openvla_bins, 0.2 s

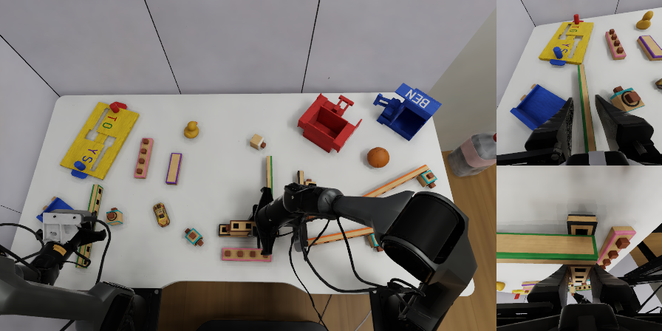R 12 160 819, -44 42 79, -2 88 -48, 31. L -430 136 837, 2 -45 89, 100 0 -3, 39. Camera 854, -4 -40 -92

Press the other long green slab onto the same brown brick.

128 127 129 128 128 127 0 128 128 128 128 128 128 100
